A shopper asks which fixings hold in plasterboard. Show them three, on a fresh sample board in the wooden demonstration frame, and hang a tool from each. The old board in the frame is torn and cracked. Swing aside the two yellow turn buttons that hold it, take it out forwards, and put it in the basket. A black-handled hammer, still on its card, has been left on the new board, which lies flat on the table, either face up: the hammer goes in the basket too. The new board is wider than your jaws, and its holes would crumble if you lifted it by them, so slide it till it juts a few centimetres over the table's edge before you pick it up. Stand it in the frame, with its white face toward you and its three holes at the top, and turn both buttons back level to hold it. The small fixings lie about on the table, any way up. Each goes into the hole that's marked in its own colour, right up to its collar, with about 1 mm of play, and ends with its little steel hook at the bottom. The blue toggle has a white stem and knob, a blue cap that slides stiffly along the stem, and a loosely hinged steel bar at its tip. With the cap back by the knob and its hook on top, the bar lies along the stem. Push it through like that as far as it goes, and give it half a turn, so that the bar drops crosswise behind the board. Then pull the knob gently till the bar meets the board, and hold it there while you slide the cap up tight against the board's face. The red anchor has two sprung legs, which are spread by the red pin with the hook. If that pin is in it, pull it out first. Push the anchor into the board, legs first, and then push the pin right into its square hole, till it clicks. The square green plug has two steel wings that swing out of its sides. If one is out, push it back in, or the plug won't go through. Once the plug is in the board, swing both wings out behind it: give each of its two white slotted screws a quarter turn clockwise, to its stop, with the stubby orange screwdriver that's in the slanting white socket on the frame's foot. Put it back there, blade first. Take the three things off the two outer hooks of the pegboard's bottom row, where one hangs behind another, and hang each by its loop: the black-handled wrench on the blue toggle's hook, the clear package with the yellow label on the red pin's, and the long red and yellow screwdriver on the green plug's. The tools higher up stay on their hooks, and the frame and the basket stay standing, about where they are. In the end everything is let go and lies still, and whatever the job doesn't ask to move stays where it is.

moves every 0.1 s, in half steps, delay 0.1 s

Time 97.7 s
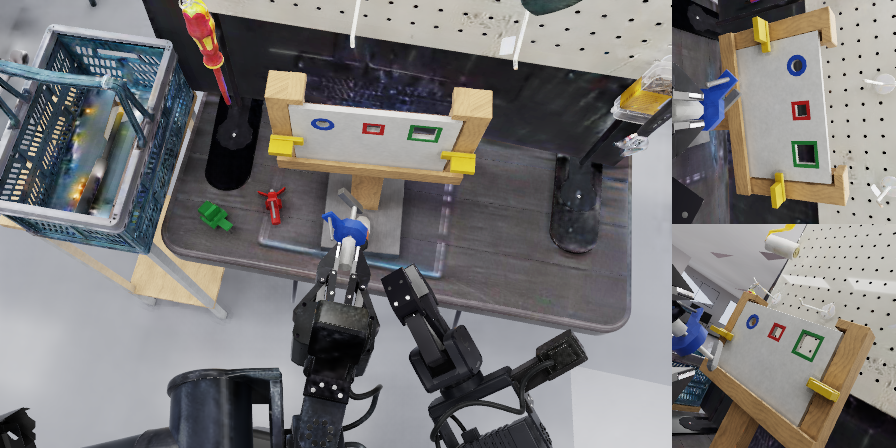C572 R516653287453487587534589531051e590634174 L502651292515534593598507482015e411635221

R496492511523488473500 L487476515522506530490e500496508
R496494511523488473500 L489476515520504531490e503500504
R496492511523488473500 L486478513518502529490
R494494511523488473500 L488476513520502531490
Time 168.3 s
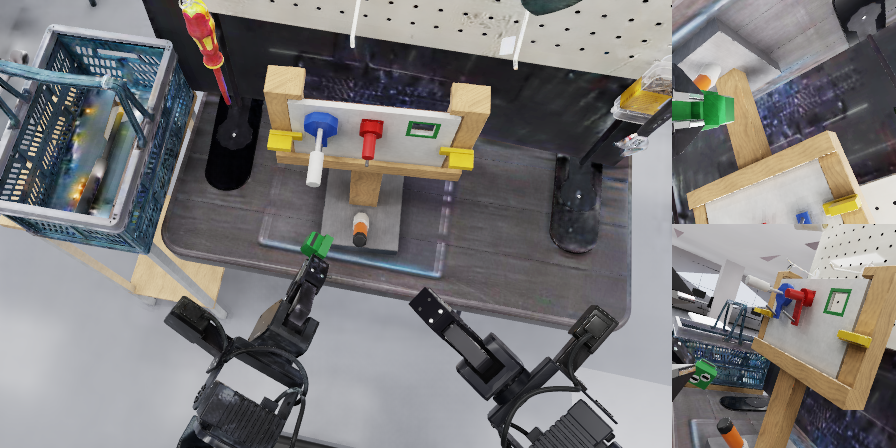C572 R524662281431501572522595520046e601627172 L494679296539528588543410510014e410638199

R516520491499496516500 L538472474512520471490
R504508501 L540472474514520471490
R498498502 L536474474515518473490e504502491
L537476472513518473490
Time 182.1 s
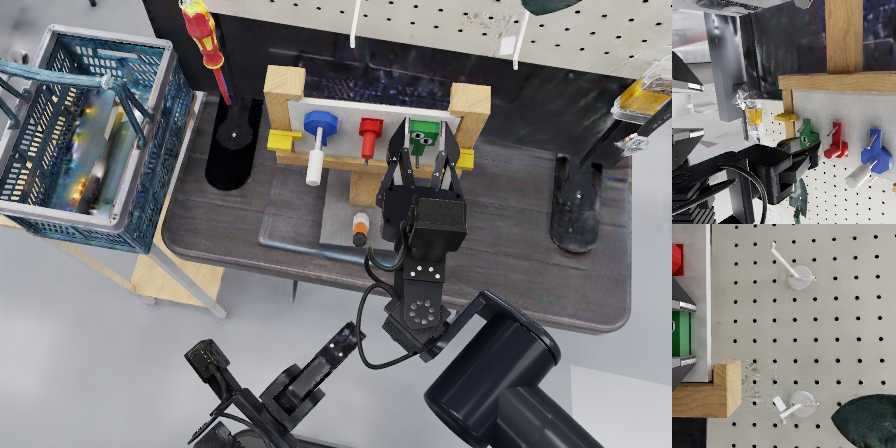C572 R524639325509500600600501491033e576634206 L506669273570478568488403480028e406636195

R500500500500500500511 L470476545509488527523
R500500500500500500508 L476478533507492517515
R496504470 L481482526507494515500
R492506440498500500500 L478482533506492521500
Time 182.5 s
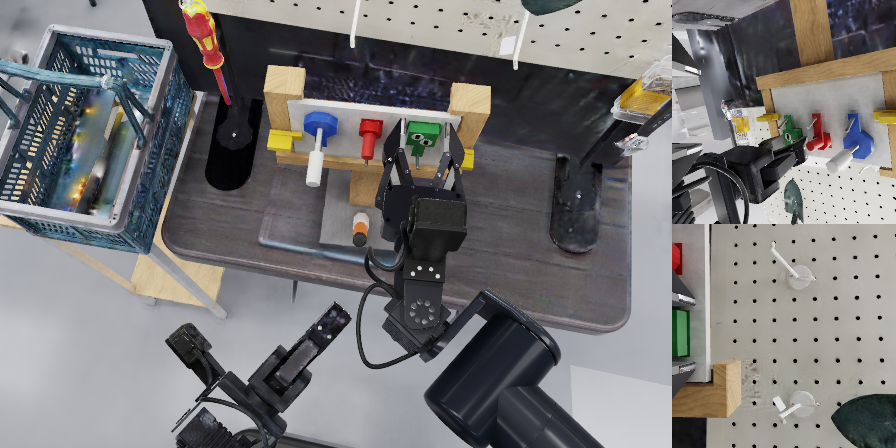C572 R524638324510500600600501490042e577634206 L501665279568484571503403476051e403634196

R489512437 L477478535508492519500
R483534457484498501493 L475476540510492520500
R478560472470500502493 L471474547511490526500
R482546481476500503495 L477476537508492519500
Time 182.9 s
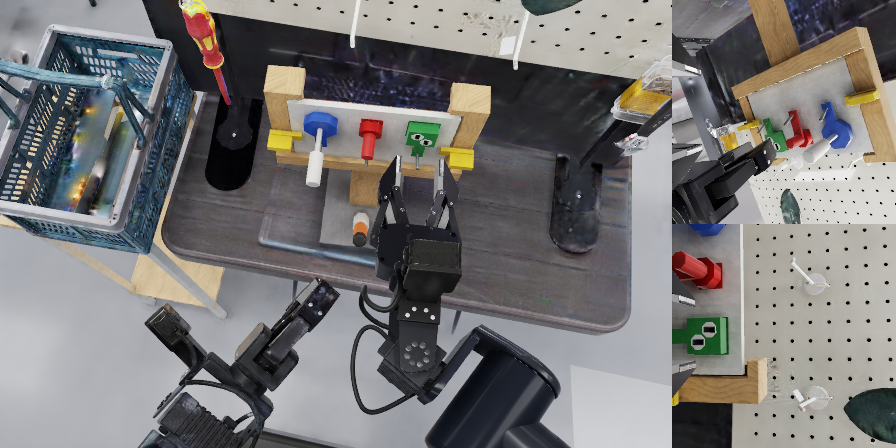C572 R522644314509509599600501490039e579635200 L496662287566491575520406471051e400632198

R482544489478500502500 L477474537508492519500
R482560491470500504500 L472472544511490526500
R484544493478500502500 L477474537510492518500
R489544494478502502500 L477476537508492519500
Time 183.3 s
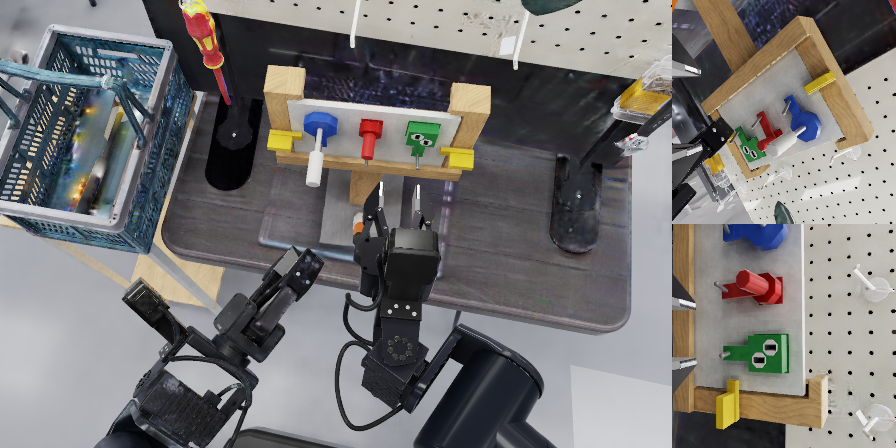C572 R518654311509526596600501491036e576636200 L491658294562497578536412468051e396629201

R482562491468502504500 L472474544509490527500
R487546495478500502500 L477474537510492518500e494494511
R487544495478500502500 L479476537510492518500e496496511
R482562493468500502500 L472478544509488525500
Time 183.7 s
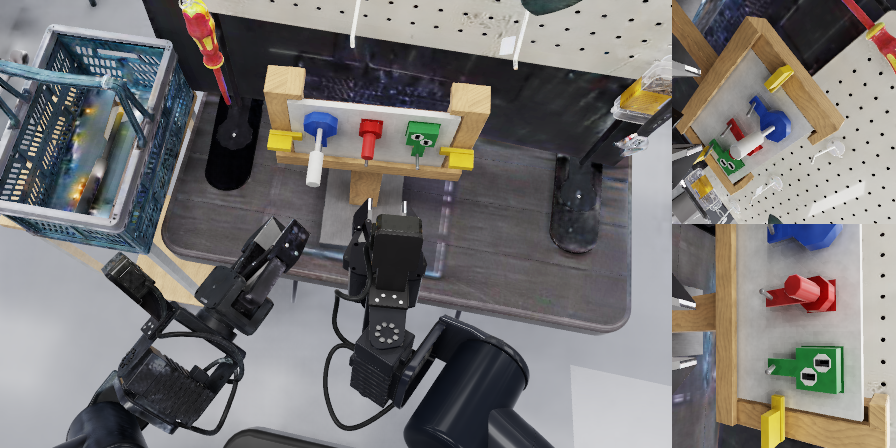C572 R515666309508545589600501490036e572637202 L486653302556502583552422466051e394627205

R485542497478502502500e487494525 L479476537510492518500
R487542498480502502500e489492527 L479474537510494518500
R482558493472498502500 L472474544509490525500
R485544495478500500500 L477474537508492519500
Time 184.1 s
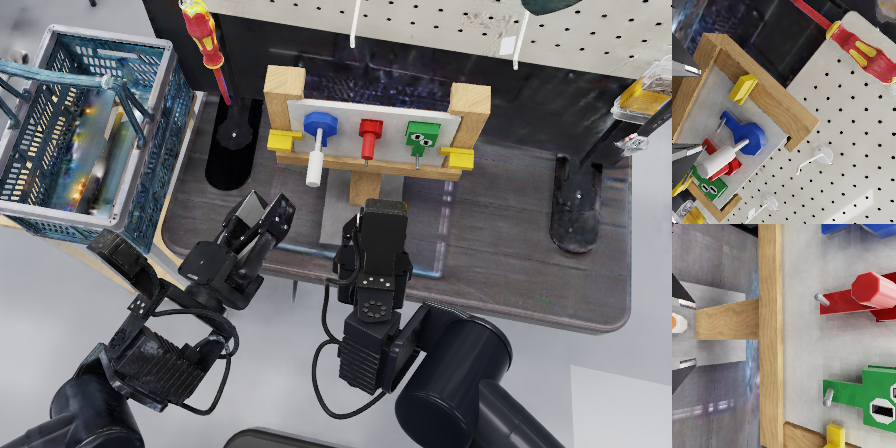C572 R511677308507561579599501490036e568636207 L480650310550505587567434466051e392625209

R487542498478502502500 L479474537510492518500
R480560492468500504500 L473472546511490526500
R487544497478500502500e486486533 L477476539508492519500
R496514503492502500500e505486525 L476474542508492521500
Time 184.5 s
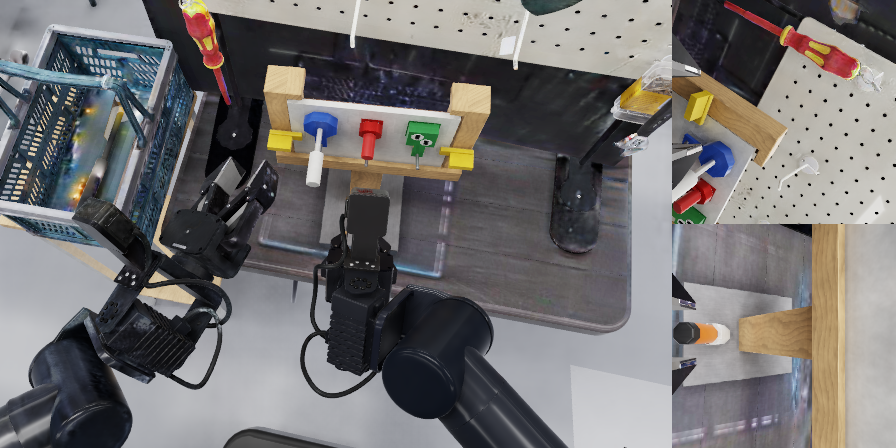C572 R508688306506575565599502490036e563635211 L475645318543507590578447467051e390622213

R503502504 L469472549512488528500
L477472537510492518500
L477476537508492519500
L467472549510488529500
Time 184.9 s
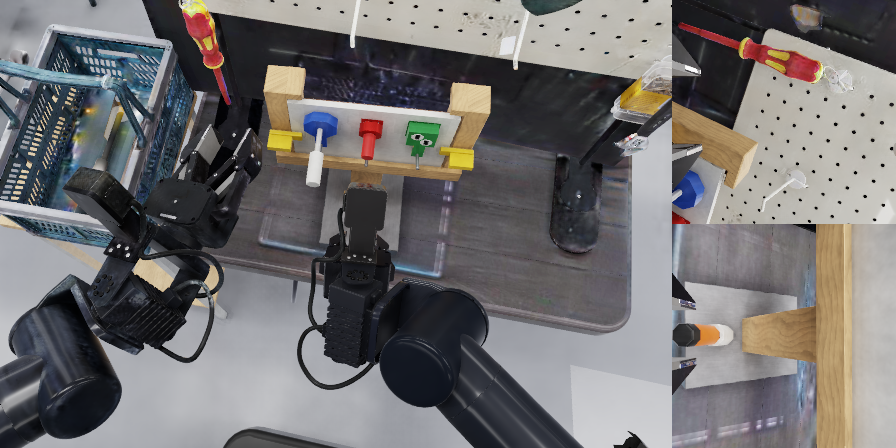C572 R508689306507577564599501489036e563633214 L471641325537508593586460469051e389620217

Re516490511 L477474537510492518500
Re519488514 L480476533509494514500
R504498501 L477482535508492521500
R502500500 L475476538508492521500
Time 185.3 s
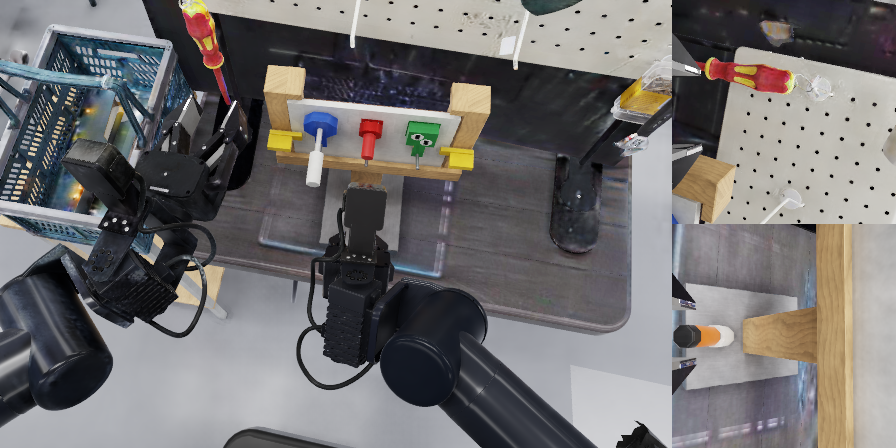C572 R507689306507577564599501489036e565632216 L465637332529508595594478473051e389618222

L486484523504494511500
L487486519504496509500e505504505
Re512492510 L488488521504496509500
Re515490511 L487488519504494507500
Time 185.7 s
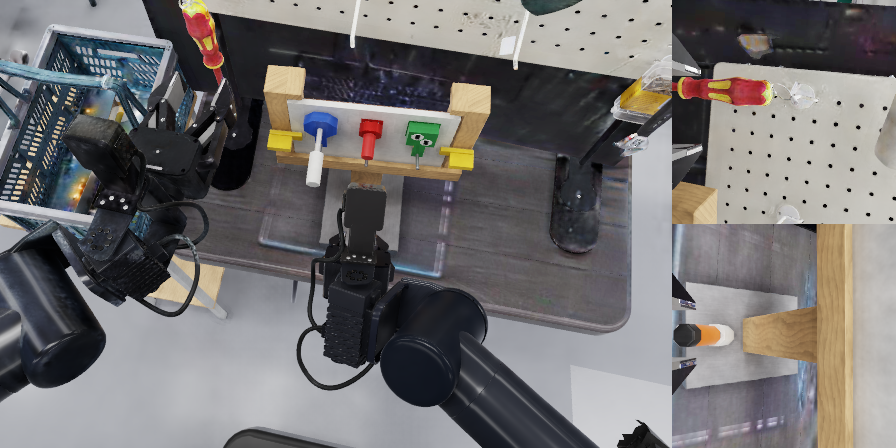C572 R507689306506577564599501489036e565632216 L462634337525507597596488476051e389617224

L491492516504496507500
L493490514504498507500
L493494514504496507500
L491492514503496505500
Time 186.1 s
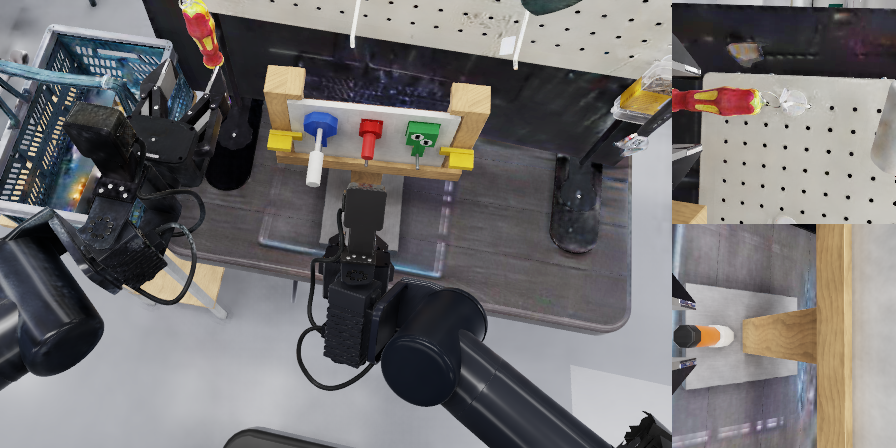C572 R507689306506577564599501489036e567630218 L460632340522506597597494479051e389617225

L492494512501498506500
Re512490510 L496496509
Re512490510 L497496505
hold
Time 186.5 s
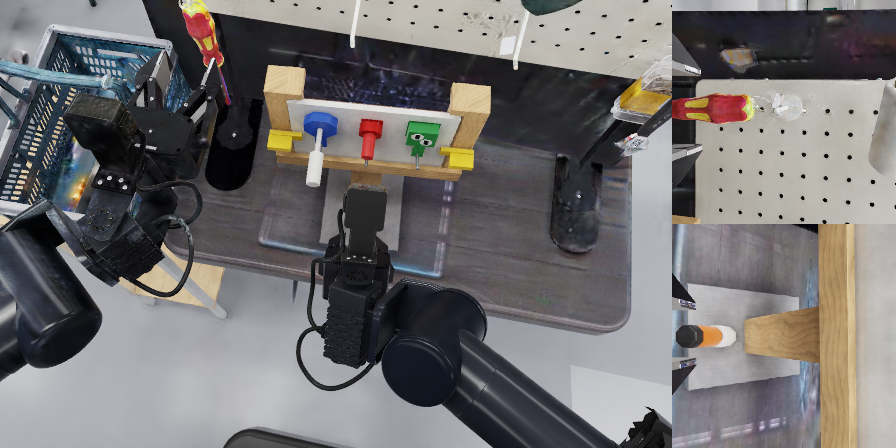C572 R507689306506577564599501489036e568630218 L459631342521506598598497480051e389616226

hold
hold
R502514510
R501524516
R499524516
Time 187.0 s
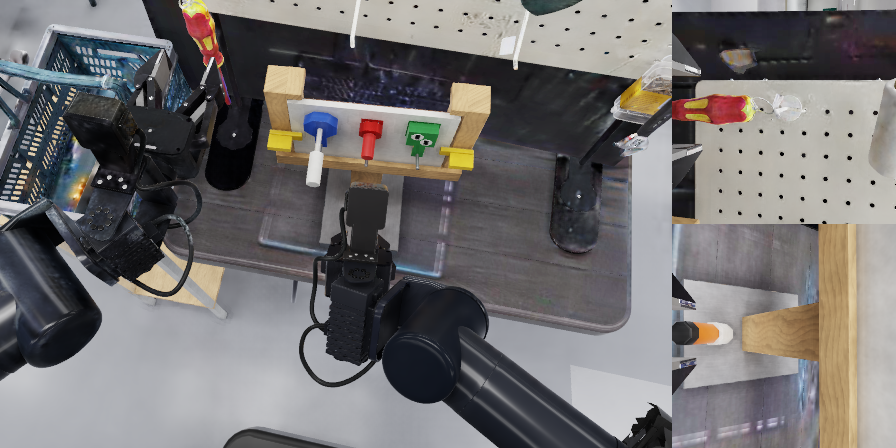C572 R508691307507577564599500489036e567629219 L459631342520506598598497480051e389616226

R499518515
R500514512
R498508509
R495506507
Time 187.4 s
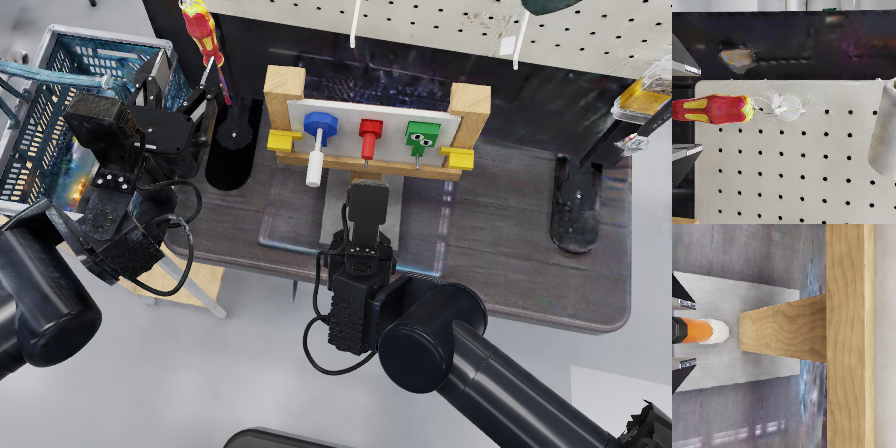C572 R509695310507577563599500489036e565628221 L459631342520506598598497480051e389616226

R496506509e498490513
R496508511e499488515
R498508513
R497506507
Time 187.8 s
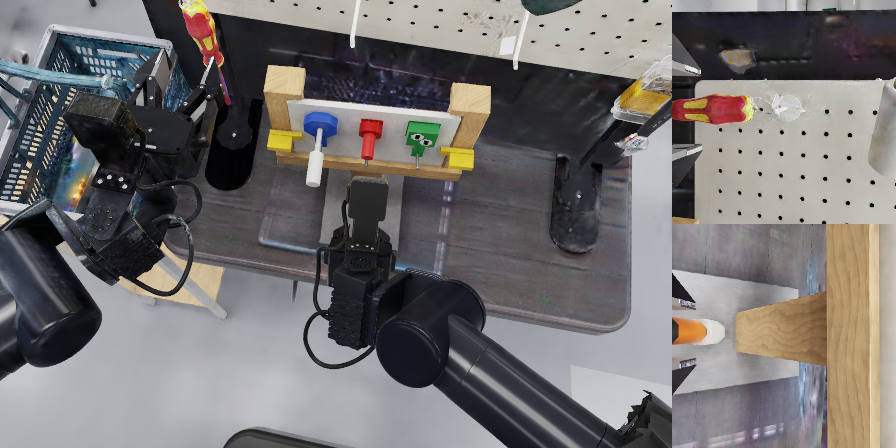C572 R509697312507577564599500489036e565627222 L459631342520506598598497480051e389616226

R495502503
R494498501
R494498499502498502473
R496498501502498502473
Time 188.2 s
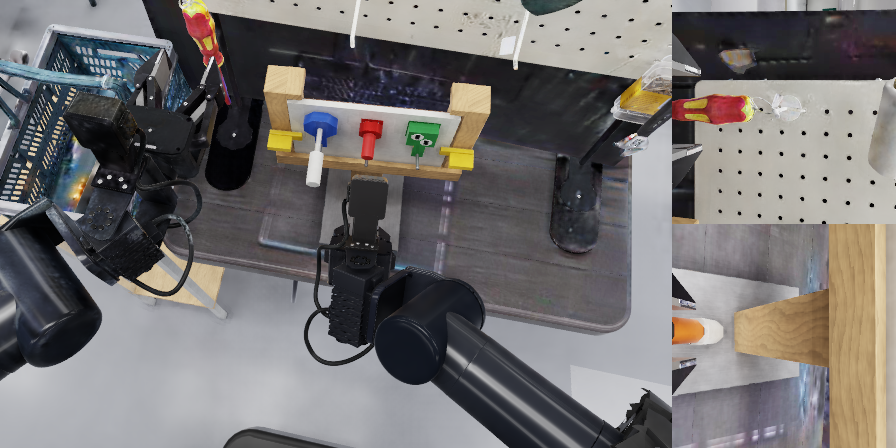C572 R509697312507577564599500489031e564627223 L459631342520506598598497480051e389616226

R498500498502500500482
R498502498500500500490
R498502498500500500489
R498500498500500500489
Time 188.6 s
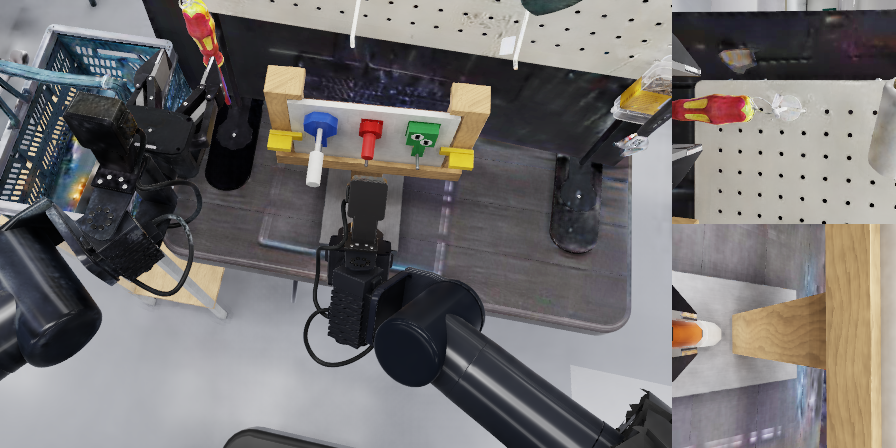C572 R509697313507576565599501489020e564627223 L459631342520506598598497480051e389616226

hold
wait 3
R496482482
R496464468
R496448462506498501490
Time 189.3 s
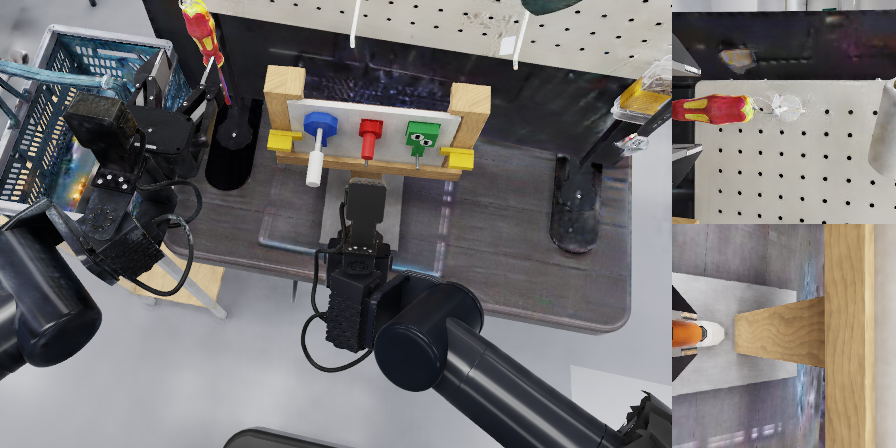C572 R508694310507576565599500488020e566628222 L459631342520506598598497480051e389616226

R500438461512498500490
R503424465522498500490
R506416468532498498490
R508416470536498497490
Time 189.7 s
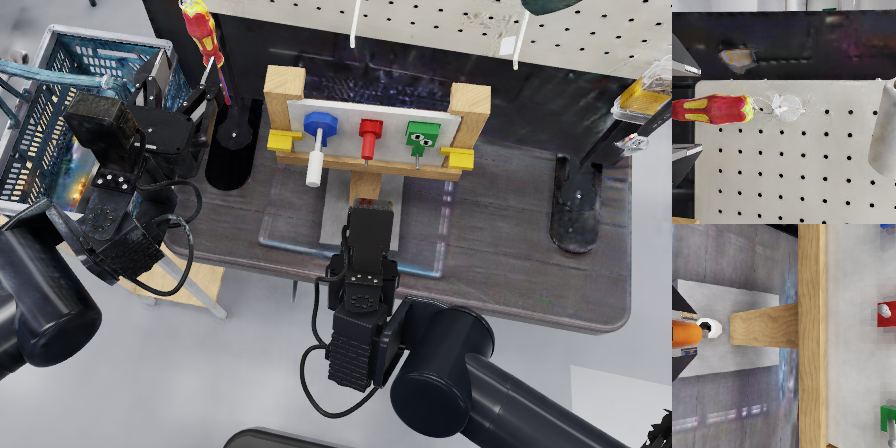C572 R510680304509567574599500489020e575629216 L459631342520506598598497480051e389616226

R508418470536498499490
R512422479535498499490
R513426485534498497490
R518430498536498495490e519506472
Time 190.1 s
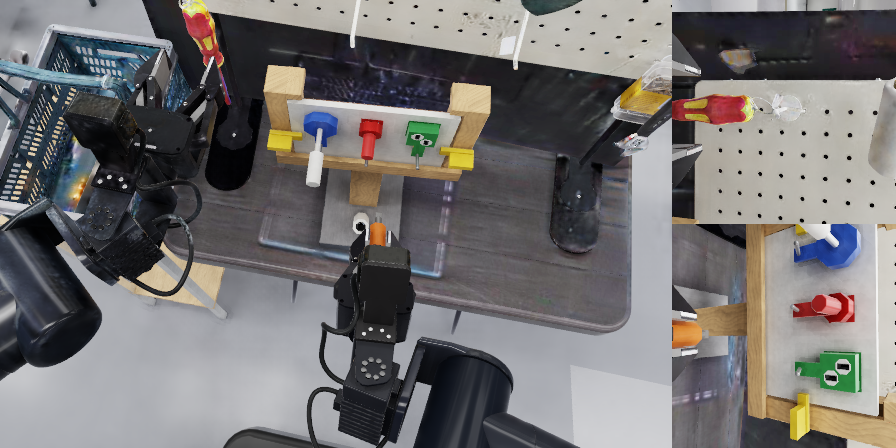C572 R513662299510544589599501489020e582629210 L459631342520506598598497480051e389616226

R517434505536498497490e514508471
R523442514534500497490
R525442523534500497490
R524444528534500495490
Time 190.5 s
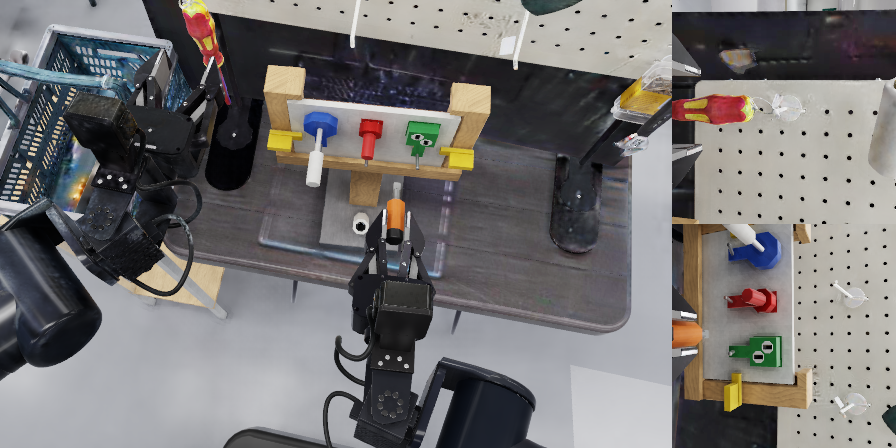C572 R516649301510521597599501490020e586630206 L459631342520506598598497480051e389616226

R524444530536500495490
R516470517520498498490e501502494
R507496505e500506490
hold
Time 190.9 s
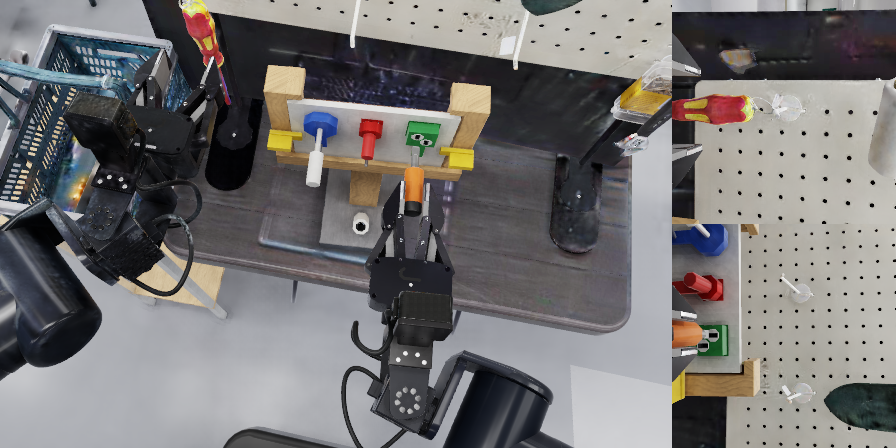C572 R520640306510499600600501490020e587629206 L459631342520506598598497480051e389616226

hold
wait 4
Re485516478
Re473532457
R500504498e463538448
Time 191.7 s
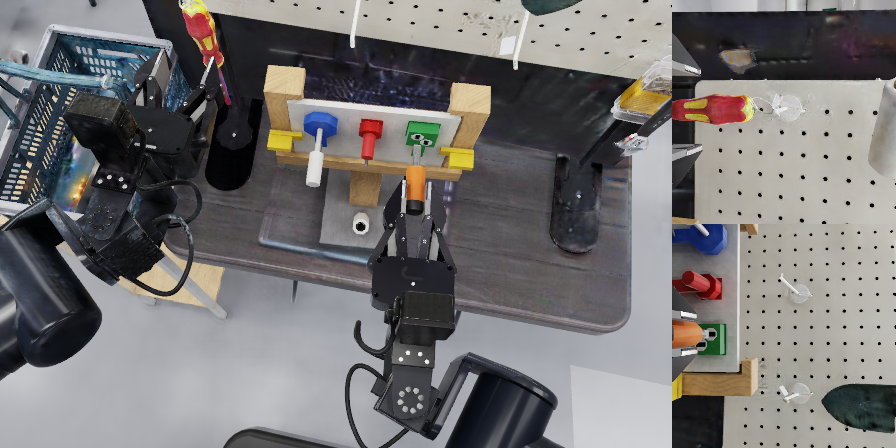C572 R521639306509499600600500491020e586631203 L459631342520506598598497480051e389616226

R502504500e459534447
R502504500e455532448
R502504498e453528450
R504504497e451526451
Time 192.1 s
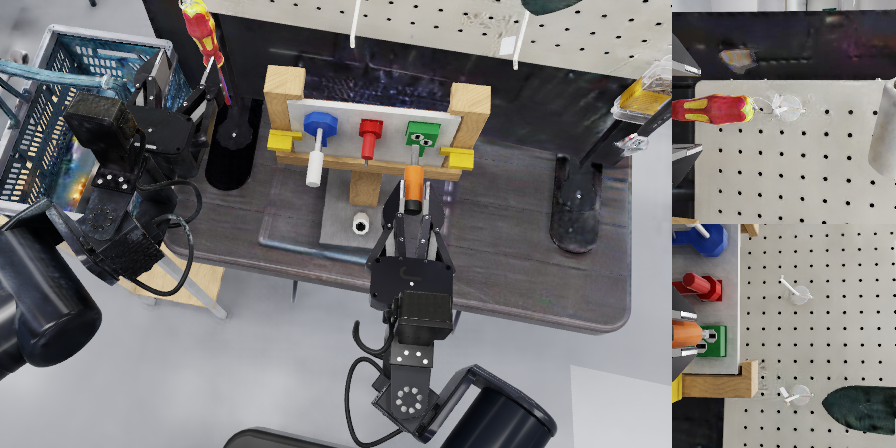C572 R520639306509499600600500491020e577638192 L459631342520506598598497480051e389616226

R504502499e447522451
R504502499e444518454
hold
R502504498
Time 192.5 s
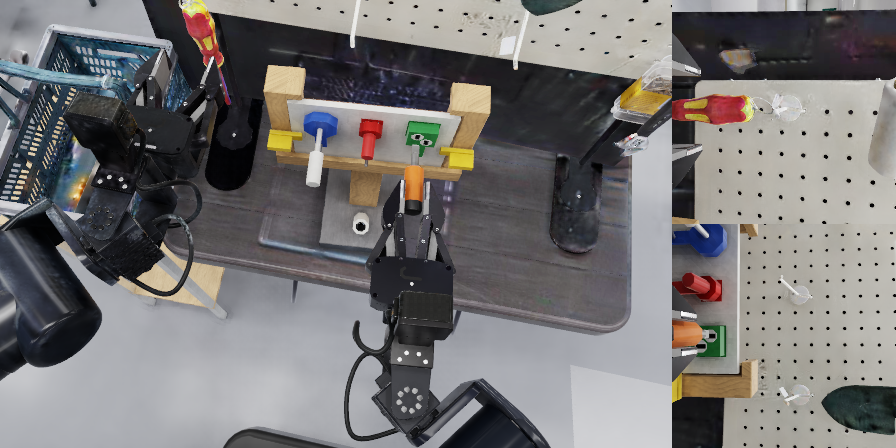C572 R520639306509499600600500491020e568642183 L459631342520506598598497480051e389616226

hold
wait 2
R496498501495502485490
R496498501490504469490
R494490501491502445490
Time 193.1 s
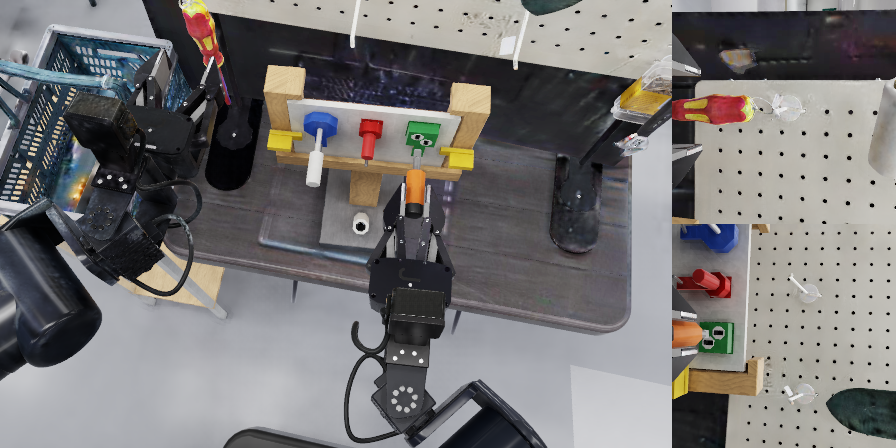C572 R521640306511502599599492489020e568642184 L459631342520506598598497480051e389616226

R496492501493500424490e539480563
R494492501494498420490e540476576
R491490504494498418490
R490492502493498426490
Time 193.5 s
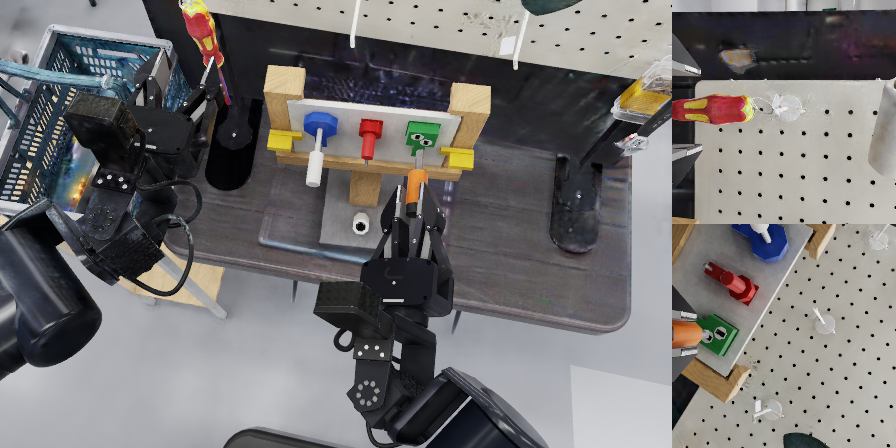C572 R521640306514503599580441490020e573639195 L459631342520506598598497480051e389616226

R490492502493496434490
R492494500495498444490
R492494502496498452490
R490498502495498456490
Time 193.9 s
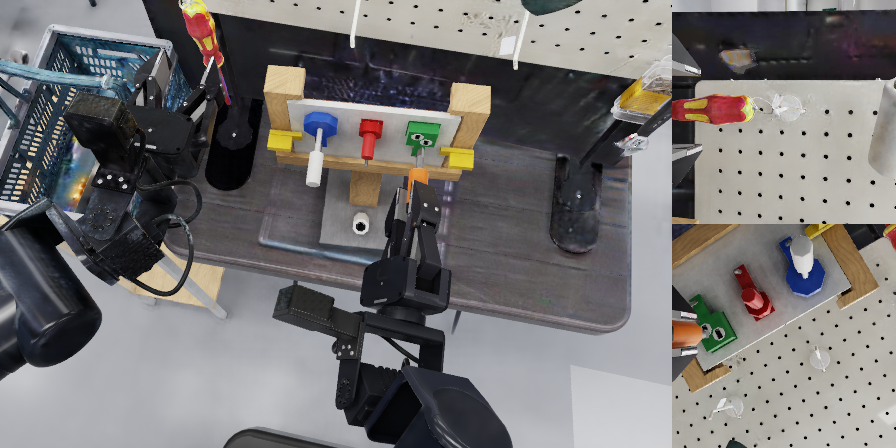C572 R521640306515502599545411495020e574633208 L459631342520506598598497480051e389616226

R495494503498498460490
R494496501499498464490
R496498501497498466490
R494498501498498468490
